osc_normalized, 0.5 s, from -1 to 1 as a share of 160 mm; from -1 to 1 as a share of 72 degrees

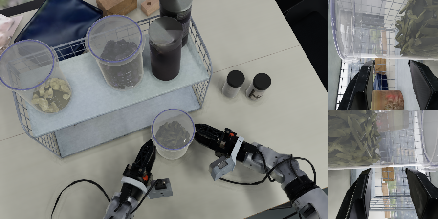R 311 -137 88, 72 69 -12, 19 -3 98, 37. L 309 -23 89, 75 -65 -12, -19 -4 -98, 37. Camera 128 7 846, 32 -11 -94, -32 -95 0

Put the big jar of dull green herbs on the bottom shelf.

[0.013, 0.043, 0.114, 0.003, -0.001, -0.018, 0.10, 0.020, -0.035, 0.114, 0.004, -0.003, 0.003, 0.09]
